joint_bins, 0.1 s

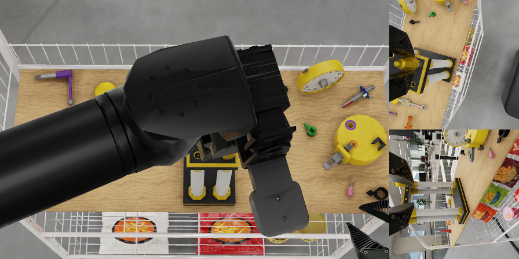R joints -45 -88 87 -120 119 15 -9, 425 -196 188, 60 72 -34, -77 64 1, 28. L joints -99 15 -100 -81 0 -8 -84, 502 -12 259, 14 5 -99, -28 96 1, 21. Camera 238 30 1025, 35 0 -94, 1 -100 0

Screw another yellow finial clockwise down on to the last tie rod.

128 128 128 128 128 128 128 76 129 128 127 128 127 128 129 0
